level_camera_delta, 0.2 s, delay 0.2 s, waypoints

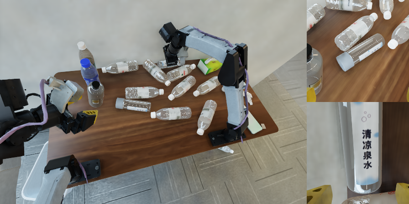R 167 586 614, 2 92 40, 28 38 -88, 55. L -158 417 201, 58 53 62, 75 -6 -65, 78. Camera 687, 12 87 48, 99 -13 0

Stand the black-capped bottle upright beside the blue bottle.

R500499500499499500499 L480500530509482512501
